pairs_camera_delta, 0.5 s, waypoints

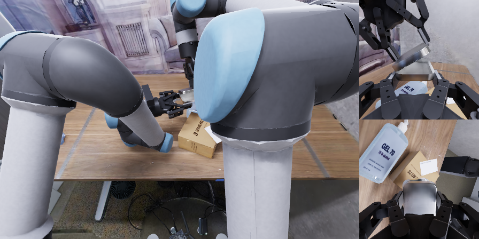R 61 -131 653, 20 93 31, 29 24 -93, 59. L 24 -79 669, 94 -26 22, 34 69 -64, 60. Camera 633, -2 -68 -73

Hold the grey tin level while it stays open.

R: position x=-1 y=-3 z=+0 rotation rx=-4.1 ry=+1.2 rz=-0.9 grip=+26 | L: position x=+0 y=+0 z=+0 rotation rx=+0.0 ry=+0.0 rz=+0.0 grip=-40
